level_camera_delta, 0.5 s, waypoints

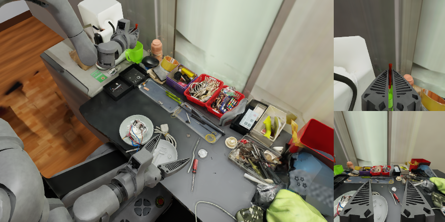R 27 715 331, 63 37 68, 74 -2 -67, 119. L -153 731 981, 22 35 91, 96 9 -27, 10. Camera 955, 1 83 56, 100 -1 0

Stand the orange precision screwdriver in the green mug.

R500500500500500500499 L483546524504485488490
